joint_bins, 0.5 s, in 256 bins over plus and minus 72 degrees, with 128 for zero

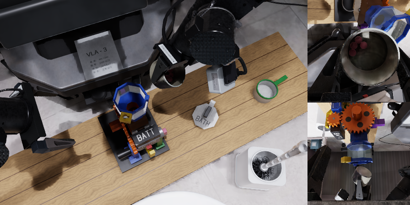R joints 36 87 -26 -25 9 111, 206 -108 378, -2 61 -79, -100 -6 -2, 100. L joints -50 81 -29 -16 13 -48, 205 113 407, 8 -43 -90, 26 -86 44, 58. Camera 427 4 912, -33 12 -94, 34 94 0

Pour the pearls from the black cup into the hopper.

128 128 128 128 128 128 254 109 141 95 155 116 87 42
